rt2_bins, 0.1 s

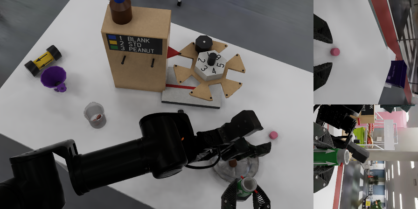R 348 -120 188, 95 32 0, 32 -95 1, 32. L 536 -152 51, 61 -61 -50, -71 -71 0, 40. Camera 158 -4 826, 39 19 -90, 43 -90 0

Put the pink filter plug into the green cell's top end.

0 128 128 128 128 128 128 201 128 127 127 128 128 128 148
